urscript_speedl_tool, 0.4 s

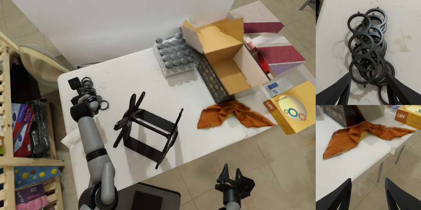R 301 678 -26, 33 42 85, 93 0 -36, 45. L -342 709 296, -35 76 55, 88 6 47, 46. Base. Camera 804, 1 94 34, 100 -1 0

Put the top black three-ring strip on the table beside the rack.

speedl(in_tool([0.000, 0.000, 0.000, 0.00, 0.00, 0.00]), a=5) # right
rq_move(128) # right
speedl(in_tool([0.007, -0.003, 0.017, -0.08, 0.01, 0.07]), a=5) # left
rq_move(91) # left
set_base([0.000, 0.000, 0.000])
